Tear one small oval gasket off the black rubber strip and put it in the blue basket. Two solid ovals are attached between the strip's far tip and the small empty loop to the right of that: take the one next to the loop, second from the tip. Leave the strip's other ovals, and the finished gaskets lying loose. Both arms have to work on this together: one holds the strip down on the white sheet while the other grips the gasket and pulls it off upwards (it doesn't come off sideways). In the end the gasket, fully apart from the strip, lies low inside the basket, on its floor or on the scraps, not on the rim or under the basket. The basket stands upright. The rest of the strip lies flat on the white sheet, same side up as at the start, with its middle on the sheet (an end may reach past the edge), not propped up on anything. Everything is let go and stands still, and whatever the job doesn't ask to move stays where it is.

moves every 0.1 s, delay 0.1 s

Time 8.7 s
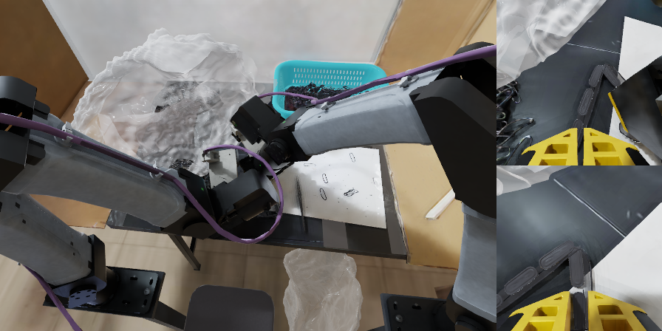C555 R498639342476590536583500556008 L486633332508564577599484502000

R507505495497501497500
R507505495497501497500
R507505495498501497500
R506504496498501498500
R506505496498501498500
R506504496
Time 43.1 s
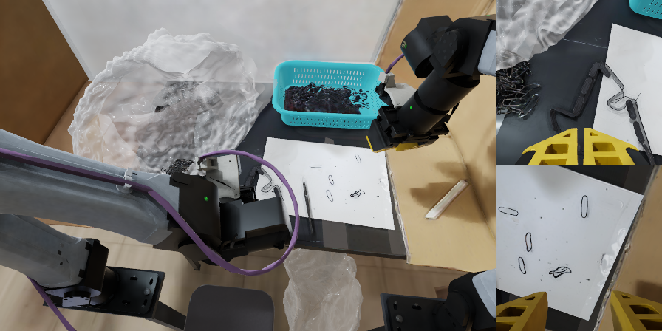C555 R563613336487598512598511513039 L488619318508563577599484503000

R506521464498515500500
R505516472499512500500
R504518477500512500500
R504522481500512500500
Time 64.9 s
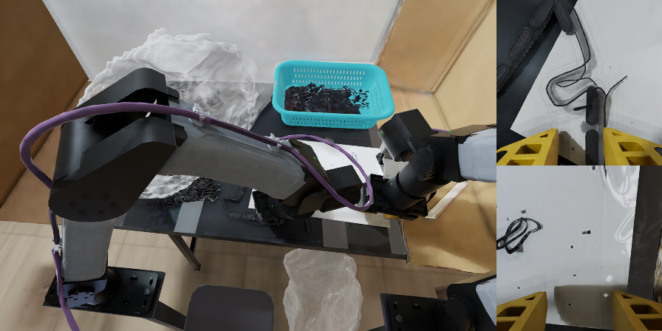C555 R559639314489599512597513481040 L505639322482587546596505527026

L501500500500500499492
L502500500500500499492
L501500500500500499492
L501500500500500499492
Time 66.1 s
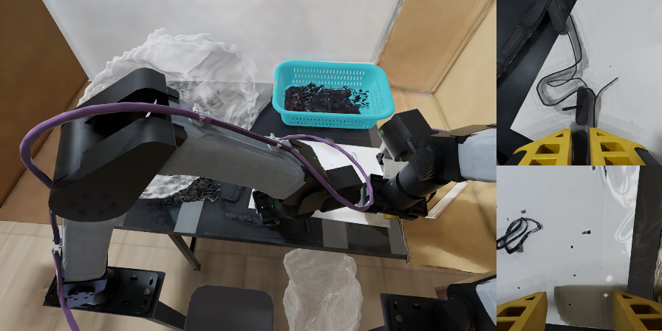C555 R559639314489599512597513481040 L505639322482587546596505527008

L503494503
L506492504
L509492506
L511492507
L513491507
L515491508
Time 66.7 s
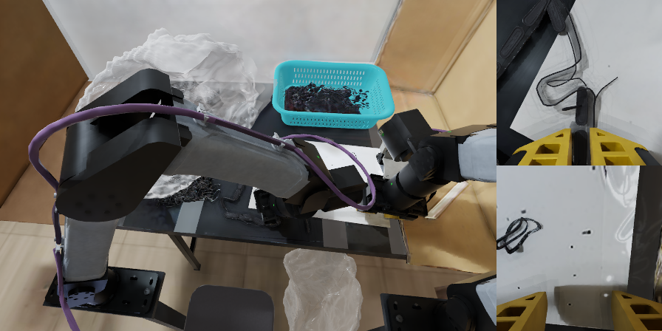C555 R559639314489599512597513481040 L506639322481587546596507527008

L515492509
L516492510502500497500
L513492509
L511492509
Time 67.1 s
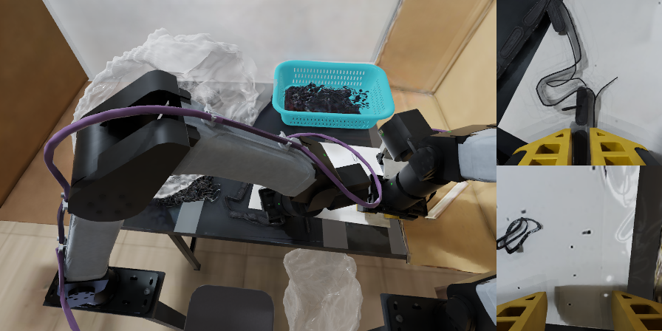C555 R559639314489599512597513481040 L508639323481587545596507527008

L509492508
L508492508
L508492508
L508492508
L507492507
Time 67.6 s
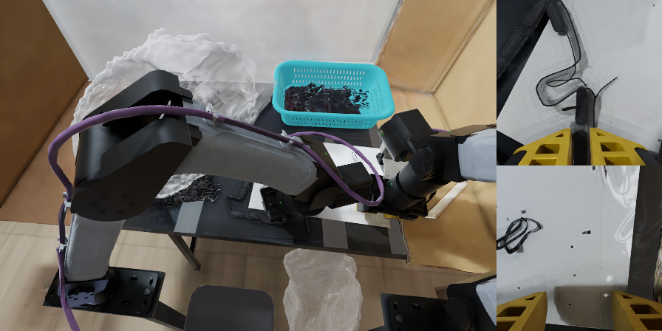C555 R559639314489599512597513481040 L509639323481587545596507527008

L504494504
L502496503
L500498502
L500498502
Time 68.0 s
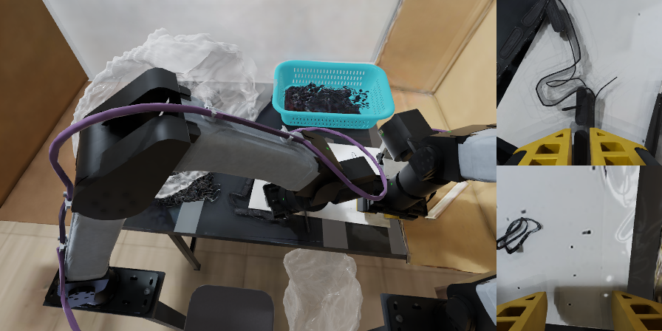C555 R559639314489599512597513481040 L511637324483587546596505527008

L500498501
L500498501
L500498501
hold
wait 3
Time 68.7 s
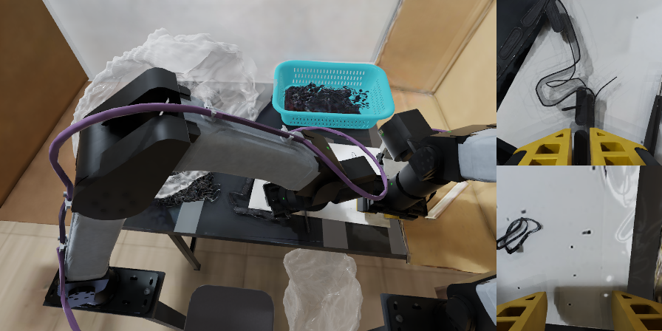C555 R559639314489599512597513481040 L511637325483587547596505527008

hold
L499501501
L498502502
L497504502
L496505502
L497506502
L497506502
L497506501499501500519
L497506501499501500519
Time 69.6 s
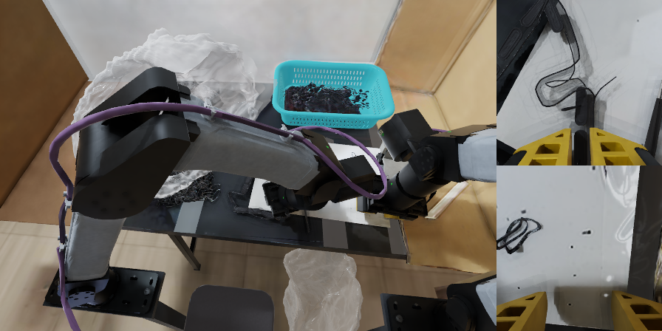C555 R559639314489599512597513481040 L510637325483587547596505527008

L497506501500500500512
L498506500
L499505500
L500504501
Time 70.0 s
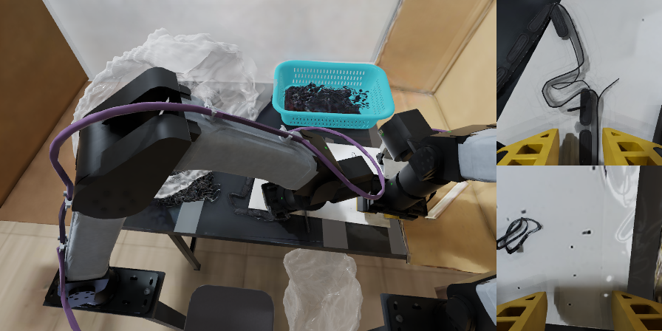C555 R559639314489599512597513481040 L510638325482587547596506527026

R500499499 L501502501
R500497500 L501500500
R500491500 L501494500
R500485500 L501488500
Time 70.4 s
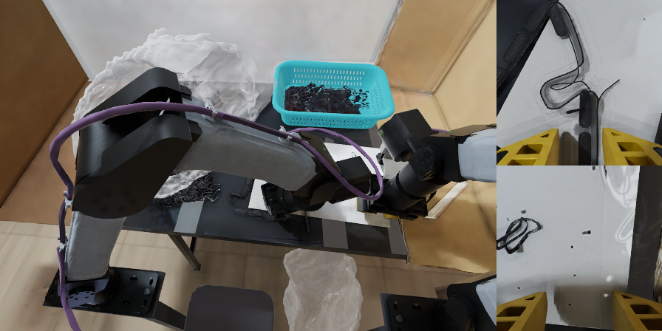C555 R559639314489599512597513481040 L510638326483587547596505527026

R501473501 L500475499
R501461503 L498463498
R503448506 L492449493
R506441507 L487437489
R510445504 L483437485
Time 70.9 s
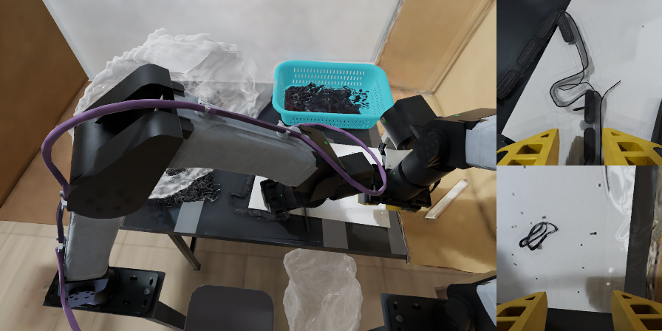C555 R559631317489599513597514481040 L508633325481587546596507527026

R514452501 L481444483
R512466495497498500500 L485462485
R508476493498497500500 L490476488
R504483491498497500500 L493485491
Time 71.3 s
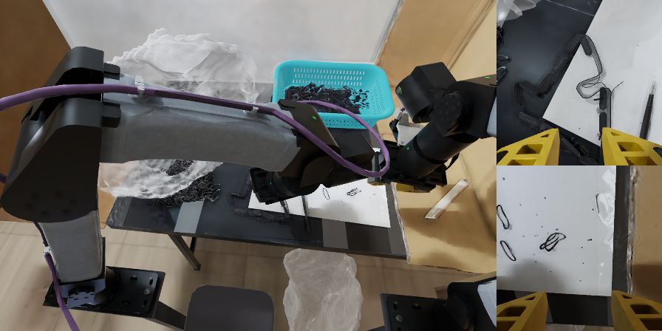C555 R561622320489598514597513480040 L505621323483587547596504527026

R503484493 L495487493
R502484496 L496487493
R502484498 L497487493
R501485499 L498487494
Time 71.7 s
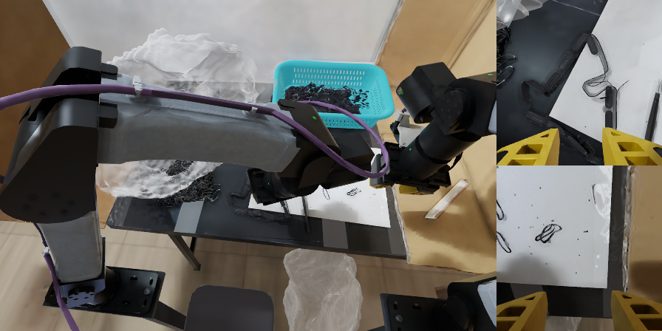C555 R562621318490599510597512481040 L503620322481587546596506527026

R501489498 L500489497
R500495497 L501492499
R500499498 L502496500
L502499500
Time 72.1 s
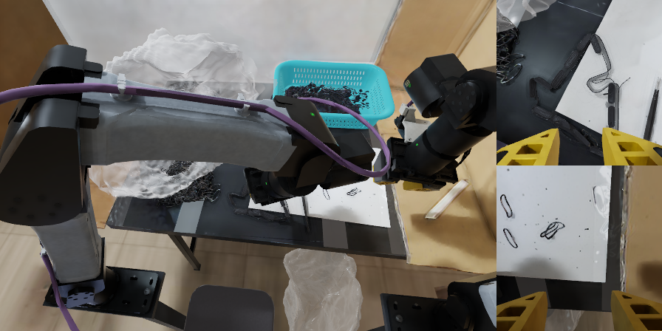C555 R562617318489599512598513482040 L502617321482587547596506527026

L502500500
hold
hold
hold
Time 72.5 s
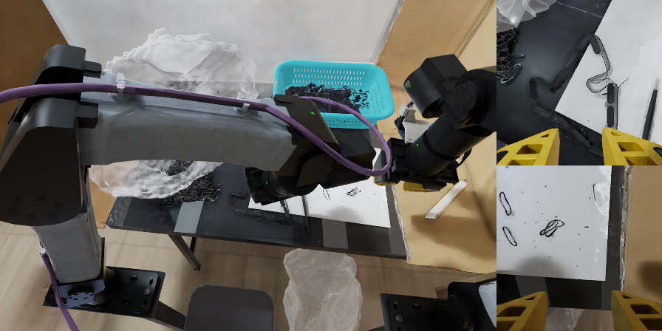C555 R562617317489599511598513482040 L503617321482587547596505528026

hold
hold
hold
hold
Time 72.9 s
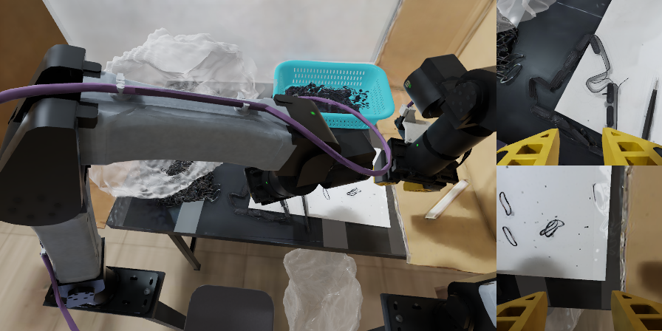C555 R562617317489599511598513482040 L503617321482587547596505527026

hold
hold
hold
hold
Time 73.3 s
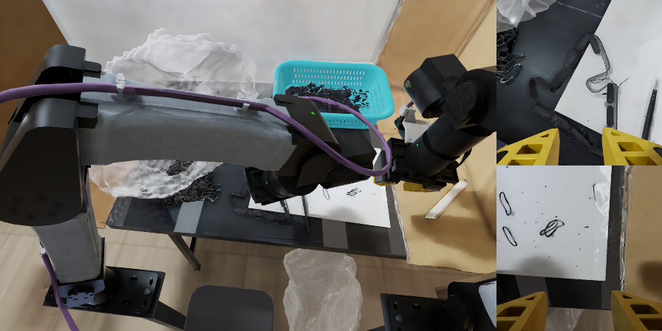C555 R562617317489599511598513482040 L503617321482587547596505527026

done
